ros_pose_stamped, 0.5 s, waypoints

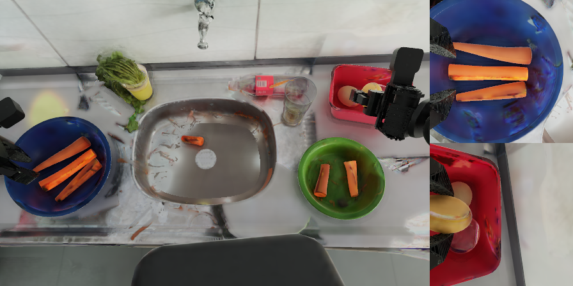R 516 -409 216, 59 -22 -77, -27 -96 7, 51. L 360 496 236, 0 -10 -100, -81 -58 6, 46. Camera 134 -6 958, 34 3 -94, -5 -100 -5
right_pose: {position: {x: 0.5164, y: -0.4089, z: 0.2164}, orientation: {x: 0.934, y: -0.118, z: 0.327, w: 0.077}}
right_gripper: {position: 0.0512}
left_pose: {position: {x: 0.3604, y: 0.4962, z: 0.2356}, orientation: {x: 0.889, y: -0.455, z: 0.021, w: 0.045}}
left_gripper: {position: 0.0462}

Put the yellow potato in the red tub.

right_pose: {position: {x: 0.5199, y: -0.4142, z: 0.1850}, orientation: {x: 0.935, y: -0.119, z: 0.327, w: 0.076}}
right_gripper: {position: 0.0102}
left_pose: {position: {x: 0.3602, y: 0.4963, z: 0.2353}, orientation: {x: 0.892, y: -0.450, z: 0.024, w: 0.045}}
left_gripper: {position: 0.0461}
